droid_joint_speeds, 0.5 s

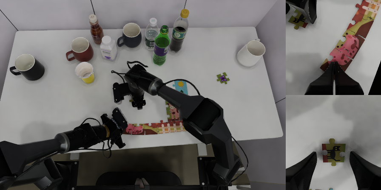R joints 46 123 -95 -2 67 -53, 295 3 19, 0 0 -100, 99 17 0, 63. L joints -55 82 -27 1 8 0, 165 62 14, 27 -45 -85, -85 -53 2, 0. Camera -3 -2 848, 35 -3 -94, -2 -100 2

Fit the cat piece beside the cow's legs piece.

[0.00, 0.00, 0.02, 0.00, -0.02, 0.00, 0.38, 0.01, 0.00, 0.00, -0.05, 0.00, 0.07, 1.00]
